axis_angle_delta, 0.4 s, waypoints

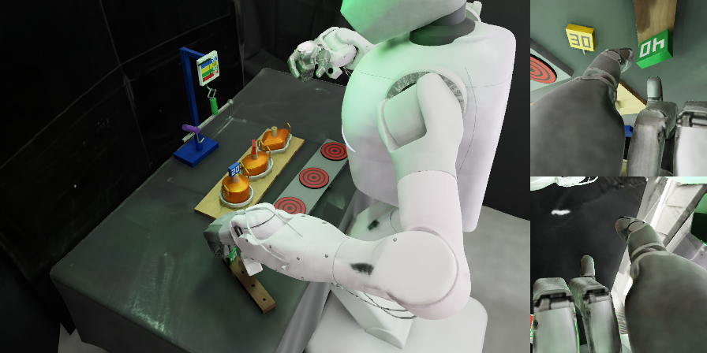R 315 -74 318, -40 90 -16, -92 -39 5, 45, tips -48 -69 200, -45 -124 200, -24 -79 95, -4 -82 90, 15 -87 80. L 330 358 62, 7 -10 -99, 100 6 7, 29, tips -47 77 196, -44 115 196, -25 78 98, -4 80 93, 15 85 83. Camera -16 879 870, 32 -66 -68, -90 -43 -2

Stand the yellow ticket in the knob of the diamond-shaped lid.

right position: 0.0 0.0 0.0; rotation: 0.17 0.31 0.93 0.1; gripper: 4.8; thumb: 0.0 -0.1 0.0; ring: 0.0 0.0 0.0
left position: -2.1 -3.2 3.4; rotation: -0.81 0.36 0.47 0.3; gripper: 3.2; thumb: 0.0 0.1 0.0; middle: 0.0 0.0 0.0; ring: 0.0 0.0 0.0
